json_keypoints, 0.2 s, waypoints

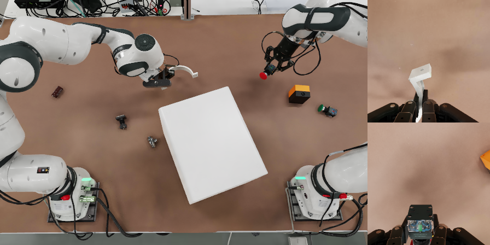R 504 -376 140, -25 27 -93, -70 -71 -2, 38. L 497 134 79, 17 -9 -98, 1 100 -9, 8. Camera -90 22 1040, 35 1 -94, -1 -100 -2
{"right": {"points": [534.2, -408.8, 251.4, 524.8, -355.8, 140.4, 484.0, -396.9, 139.3]}, "left": {"points": [476.8, 144.6, 196.6, 496.8, 148.0, 77.5, 496.4, 120.0, 80.0]}}

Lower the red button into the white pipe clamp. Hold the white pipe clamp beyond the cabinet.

{"right": {"points": [537.6, -367.0, 250.8, 515.5, -328.5, 138.9, 500.8, -342.1, 138.9]}, "left": {"points": [476.3, 118.9, 191.0, 501.2, 114.9, 73.2, 496.0, 95.5, 74.5]}}
